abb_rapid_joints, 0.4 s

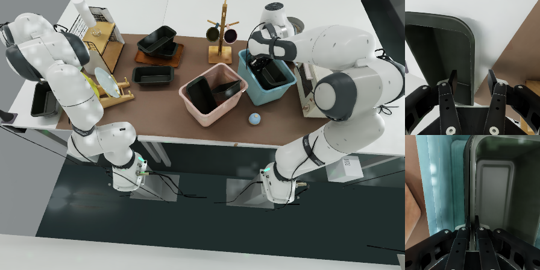R joints 14 -4 3 -124 -8 119 -4, 499 -272 162, 1 -10 -99, 45 -89 9, 9. L joints 17 24 24 -101 14 113 17, 380 885 89, -41 16 -90, 28 -91 -29, 49. Camera -272 -10 951, 41 3 -91, 8 -100 1
T_ROB_R: MoveAbsJ [13.9,-3.5,3.1,-124.0,-8.0,119.2,-3.6], vmax, fine, tool0;
T_ROB_R: g_MoveTo 8.6;
T_ROB_L: MoveAbsJ [17.0,23.9,23.6,-101.2,14.2,112.8,16.8], vmax, fine, tool0;
T_ROB_L: g_MoveTo 49.3;

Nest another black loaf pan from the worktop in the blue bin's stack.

T_ROB_R: MoveAbsJ [14.0,-2.0,3.5,-124.0,-9.9,121.6,-0.8], vmax, fine, tool0;
T_ROB_R: g_MoveTo 29.9;
